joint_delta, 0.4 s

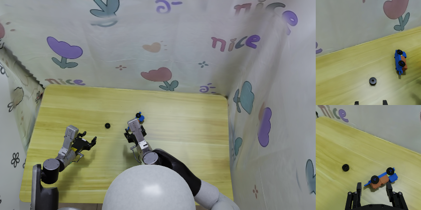R joints 18 13 -55 -113 51 47 -52, 408 90 141, 73 39 -56, 47 -88 0, 50. L joints 27 26 -22 -123 -10 43 -40, 373 294 116, 71 -33 -62, -42 -91 0, 49. Camera 68 -18 1248, 39 0 -92, 2 -100 1

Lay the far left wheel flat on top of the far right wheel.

done
